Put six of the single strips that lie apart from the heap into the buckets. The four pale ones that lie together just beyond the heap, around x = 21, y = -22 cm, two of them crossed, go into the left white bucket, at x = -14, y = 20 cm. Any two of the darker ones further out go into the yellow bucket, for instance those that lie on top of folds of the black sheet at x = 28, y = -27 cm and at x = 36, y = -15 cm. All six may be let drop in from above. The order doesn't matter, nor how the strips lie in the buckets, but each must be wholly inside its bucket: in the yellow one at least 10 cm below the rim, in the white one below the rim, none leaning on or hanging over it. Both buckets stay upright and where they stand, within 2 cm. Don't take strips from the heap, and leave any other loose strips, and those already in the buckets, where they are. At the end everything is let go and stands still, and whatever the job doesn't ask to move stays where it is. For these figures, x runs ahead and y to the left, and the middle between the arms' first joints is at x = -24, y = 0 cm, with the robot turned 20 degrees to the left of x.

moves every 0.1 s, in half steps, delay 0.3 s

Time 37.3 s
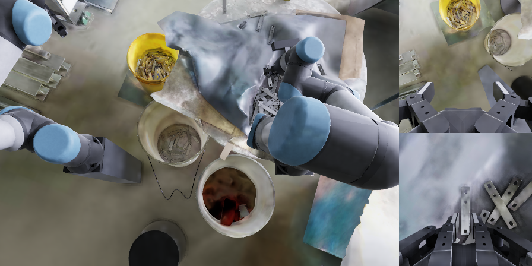C577 R578745369490597521598506520019 L396679373500600505575503434085

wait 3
R500506500502502499500
R498510501
R498514501501502498500
R498512501
R498512501501500498500
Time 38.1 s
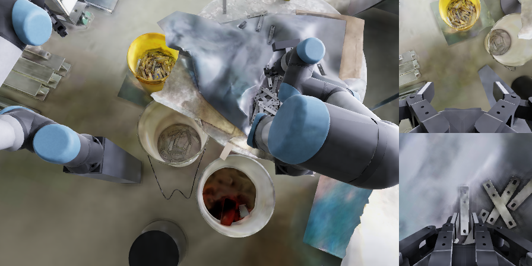C577 R578746369490597521598506519019 L396679373500600505575503434085

R498510501
R496510501502500499500
R498508501
R496508499502502499500
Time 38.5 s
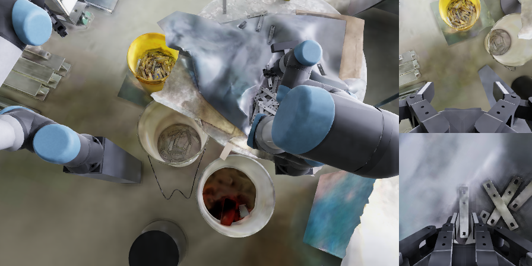C577 R578748369491597523598505519019 L396679373500600505575503434085

R498506499
R498506499
R498506501
R498508501
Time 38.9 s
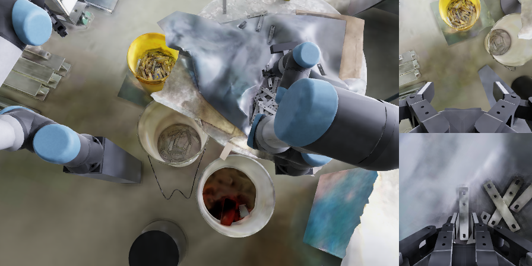C577 R577749369492597524598504518019 L396679373500600505575503434085

R498508501
R498506501
R498506501
R498506501
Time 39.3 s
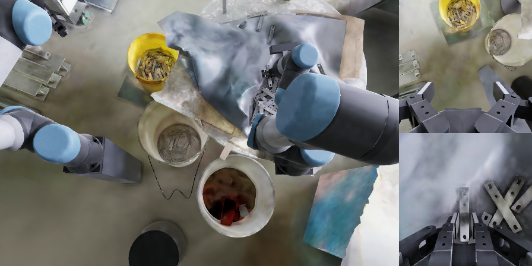C577 R577750369492597524598504518019 L396679373500600505575503434085

R498506501
R498506501
R498506501
R498506501
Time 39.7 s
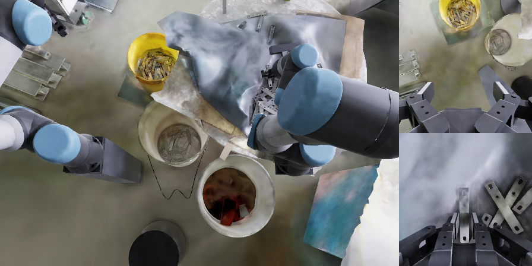C577 R577751370492597524598504518019 L396679373500600505575503434085

hold
hold
hold
hold
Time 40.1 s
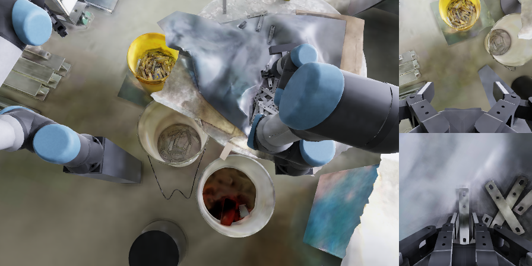C577 R577752370492597524598504518019 L396679373500600505575503434085

R499500498500500500481
R500500500500500500481
R500500500500500500481
R500500500500500500487
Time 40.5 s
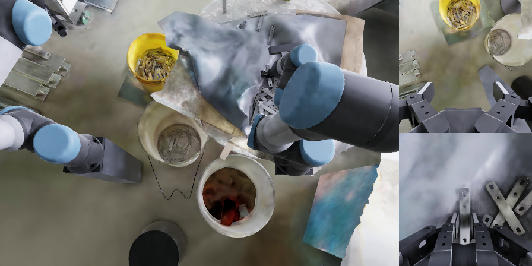C577 R577752370492597524598504518019 L396679373500600505575503434085

R498494501500500500487
R494488502500500500487
R495478503
R495472503
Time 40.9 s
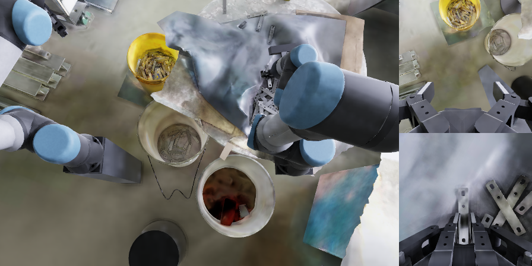C577 R577752370492597524598504518013 L396679373500600505575503434085

R499466504
R499466502
R501464502
R501464502
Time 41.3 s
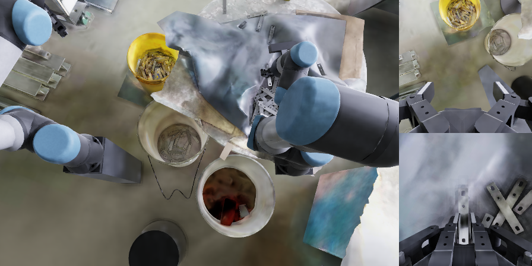C577 R576749370492597524598504518013 L396679373500600505575503434085

R501476502
R501490502
hold
hold
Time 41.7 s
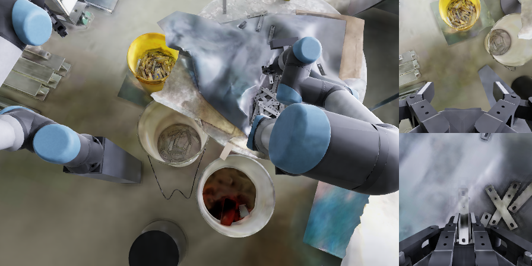C577 R576743370492597524598504518013 L396679373500600505575503434085

R496498501500498500490
R483496505499492498490
R460492507498482499490
R436488507495474497490
R414486505493466498490
R393484502493460496490
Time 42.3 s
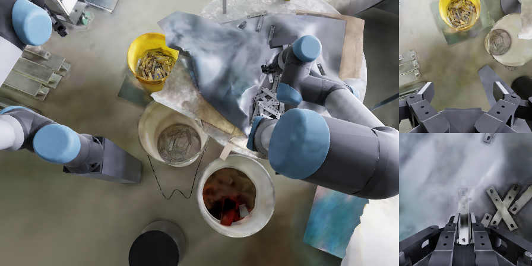C577 R574742370491597523598504521013 L396679373500600505575503434085

R374484495493454496490
R355482483492450494490
R342484468492446494490
R332484452492442492490
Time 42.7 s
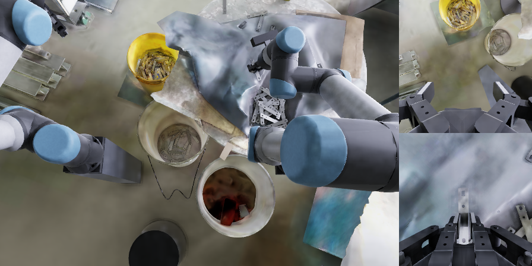C577 R558739371489598517591503541013 L396679373500600505575503434085

R326486433492440492490
R325486413493440489490
R331488395495442491490
R341490381497444490490
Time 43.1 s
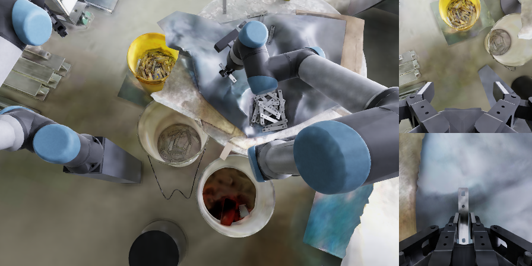C577 R529737364489599508572502569013 L396679373500600505575503434085

R353492372497446490490
R371494367497450490490
R390496368497454490490
R411496377500460492490
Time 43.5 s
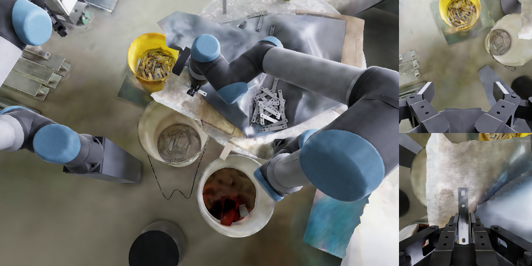C577 R499734345493600502542501591013 L396679373500600505575503434085

R431498392500468494490
R451498418501476496490
R472500450499486496490
R488500478499494498490
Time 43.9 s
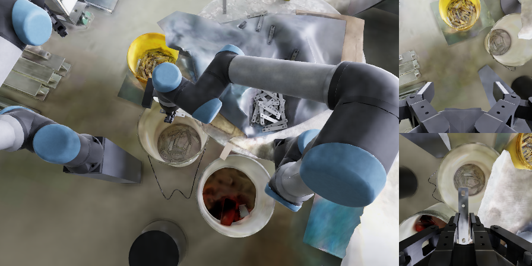C577 R479734322498600500516500599013 L396679373500600505575503434085

R497500495
hold
hold
hold
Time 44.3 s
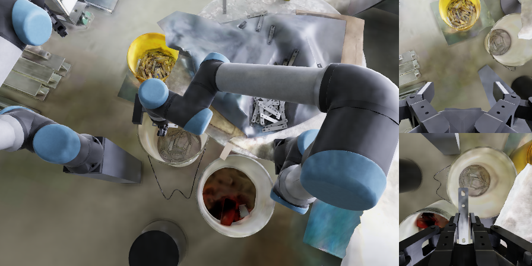C577 R475733313500600500507500600013 L396679373500600505575503434085

hold
R500500500500500500514
R500498500500500500506
R500498500500500500506
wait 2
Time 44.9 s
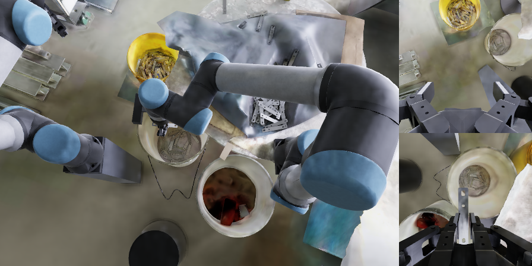C577 R474733313500600500507500600017 L396679373500600505575503434085

hold
hold
hold
hold
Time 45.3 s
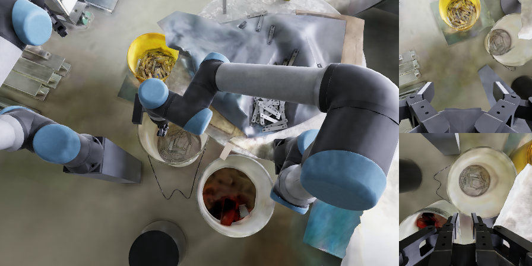C577 R474733313500600500507500600019 L396679373500600505575503434085

hold
hold
R504500507
R514502529501504502500
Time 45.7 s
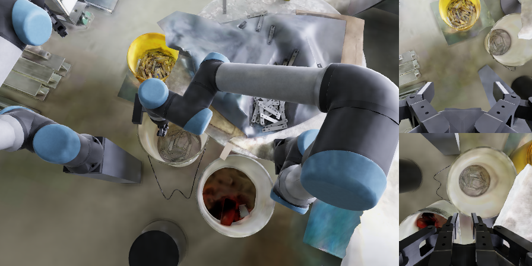C577 R474733313500600500507500600019 L396679373500600505575503434085

R530506564501508502500
R550510600503516503500
R572512628503520503500
R597514646505524503500
R621516656505526503500
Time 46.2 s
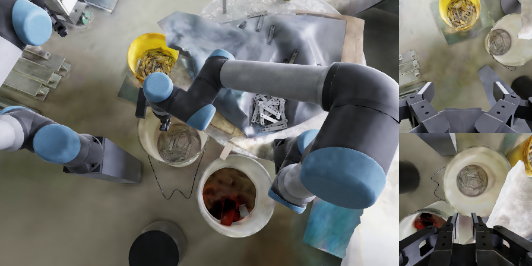C577 R478734320499600500510500599019 L396679373500600505575503434085

R642518656505530505500
R663520651507532504500
R680520638507534502500
R694522620508534500500
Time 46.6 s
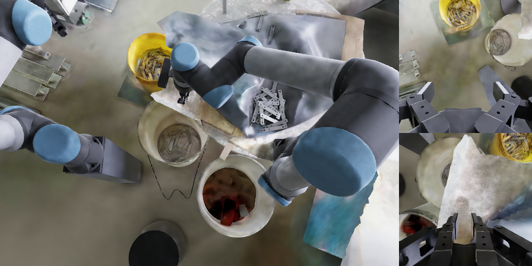C577 R495736346497600503525498597019 L396679373500600505575503434085

R701520599508536500500
R703520576510536499500
R698520552508534500500
R688520530508532498500
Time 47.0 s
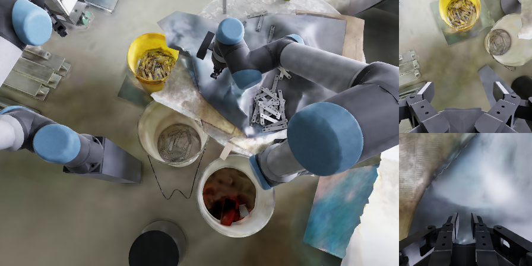C577 R528740370497600509545494589019 L396679373500600505575503434085

R672518514507530496500
R651516500507526494500
R628514492505522497500
R604512486503518497500
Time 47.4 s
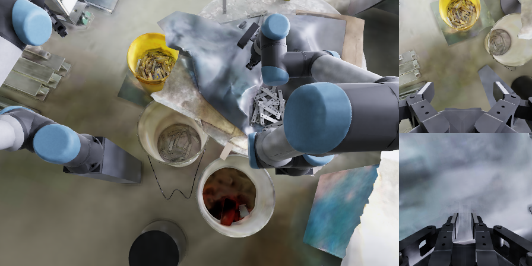C577 R562743379500599514563489577019 L396679373500600505575503434085

R577508485501516498500
R547506489501510498500
R521504494
R505502497
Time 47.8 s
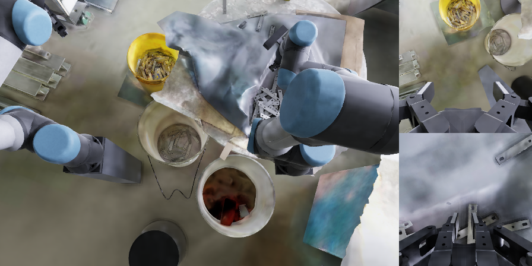C577 R584745378504598517572485568019 L396679373500600505575503434085

hold
hold
R501502498
R501502498
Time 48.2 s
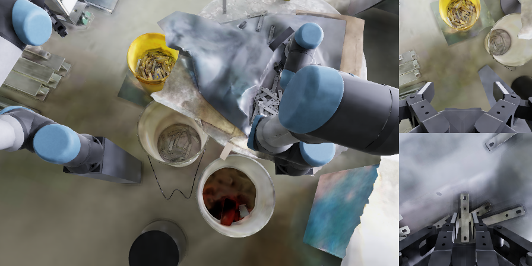C577 R589746377506598518574484565019 L396679373500600505575503434085

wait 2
R502506499498500499500
R502512501495500497500
R501514504495500495500
R500510506497500495500
R499508504497500497500
R499508504497500497500
R499508504
R500506506497500497500
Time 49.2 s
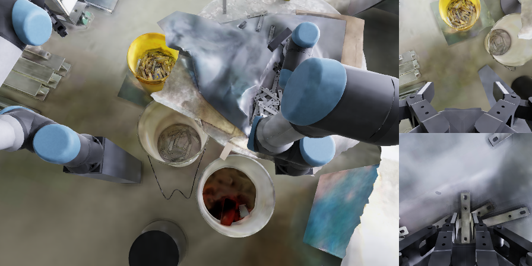C577 R589748377508599515574484566019 L396679373500600505575503434085

R502504506
R499504504
R499504502
R499504502
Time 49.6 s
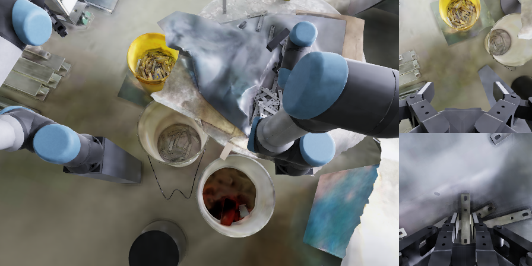C577 R589749378510599513574484566019 L396679373500600505575503434085

R501504502
R501506502
R501506502
R501506502
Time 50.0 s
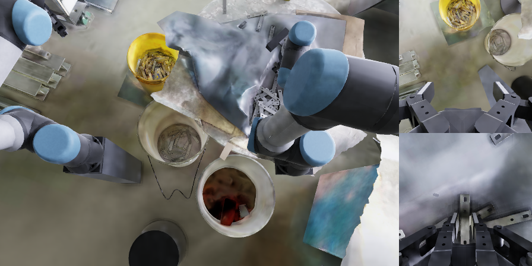C577 R589750378510599512574484566019 L396679373500600505575503434085

R500506500
R500506500
R500506500
R501506502
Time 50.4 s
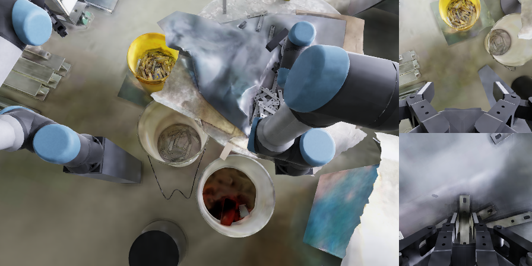C577 R589751378510599512574484566019 L396679373500600505575503434085

R501506502
hold
hold
hold
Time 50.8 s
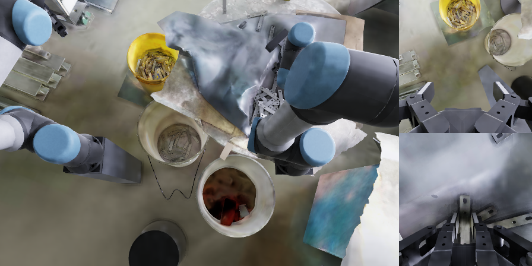C577 R589752378510599513574484566019 L396679373500600505575503434085

hold
R500500500500502500481
R500500500500502500481
R500500500500500500481
R499500498500500500487
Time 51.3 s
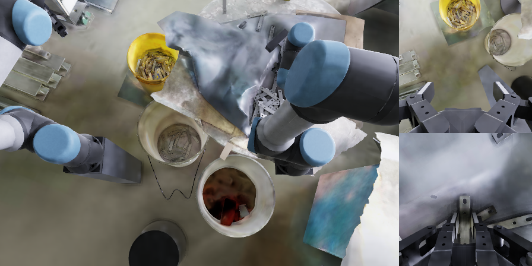C577 R589752378510599513574484566019 L396679373500600505575503434085

R497496495500500500487
R494492493500500500487
R492482494
R495474497
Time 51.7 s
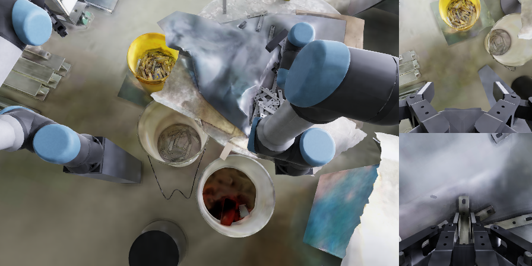C577 R589752378510599513574484565013 L396679373500600505575503434085

R498466499
R501464502
R499464502
R499464504
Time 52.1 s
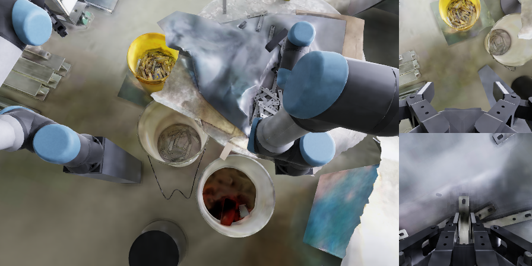C577 R588749377510599512574484566013 L396679373500600505575503434085

R501476502
R501486504
R501496502
R501496504
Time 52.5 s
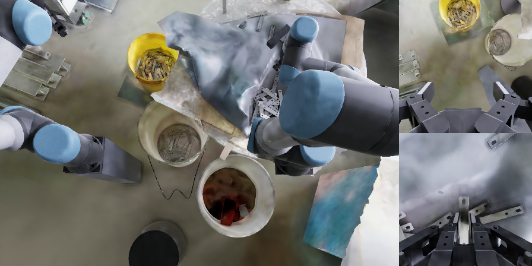C577 R588743377510599512574484566013 L396679373500600505575503434085

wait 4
R494498502
R475496507498496501490
R449494510499490502490
R419492514499484502490
R391492511499480504490
R363490508497476505490
